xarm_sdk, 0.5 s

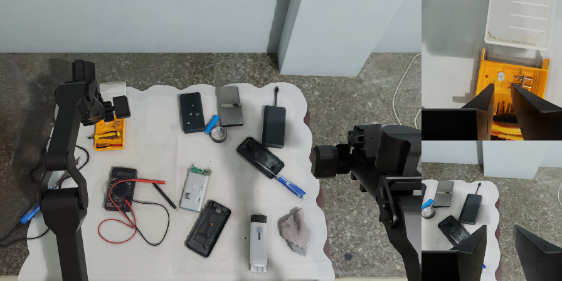R 349 -278 295, 77 0 -64, 2 -100 2, 27. L 561 338 56, 31 7 -95, 23 -97 0, 16. Camera 44 8 924, 45 0 -89, 0 -100 0
right.set_servo_cartesian([348.9, -278.2, 295.4, 178.2, -50.5, 2.5])
right.set_gripper_position(266)
left.set_servo_cartesian([560.5, 338.2, 55.6, -179.8, -18.5, 13.0])
left.set_gripper_position(163)

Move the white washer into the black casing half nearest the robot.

right.set_servo_cartesian([349.1, -278.3, 295.4, 178.2, -50.5, 2.5])
left.set_servo_cartesian([571.5, 338.4, 15.0, -179.8, -18.4, 12.5])
left.set_gripper_position(168)
